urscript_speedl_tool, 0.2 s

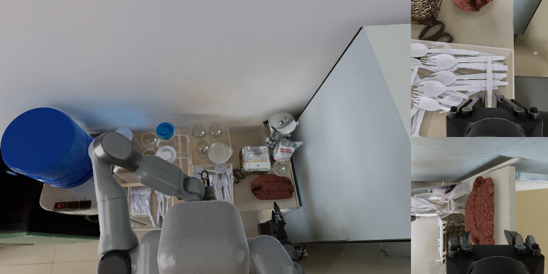R 304 1228 164, -2 46 89, 2 89 -46, 64. L 30 1264 200, 35 93 2, 10 -2 -99, 18. Camera 1280, -1 92 39, 100 1 0

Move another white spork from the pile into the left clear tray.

speedl(in_tool([0.000, 0.000, 0.000, 0.00, 0.00, 0.00]), a=5) # right
rq_move(76) # right
speedl(in_tool([-0.001, -0.003, 0.001, 0.00, 0.00, 0.00]), a=5) # left
rq_move(208) # left
